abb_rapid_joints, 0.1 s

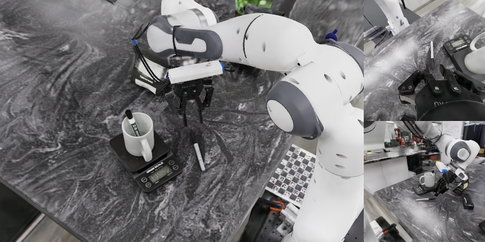R joints -8 9 -14 -113 15 90 17, 427 -104 59, -40 40 -82, 72 70 0, 40. Camera 60 600 1186, 28 -50 -82, -87 -50 0
MoveAbsJ [-8.4,9.4,-14.0,-112.9,15.0,89.6,17.5], vmax, fine, tool0;
g_MoveTo 39.8;

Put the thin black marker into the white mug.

MoveAbsJ [-8.1,7.4,-14.1,-118.6,15.9,95.4,19.2], vmax, fine, tool0;
g_MoveTo 39.6;
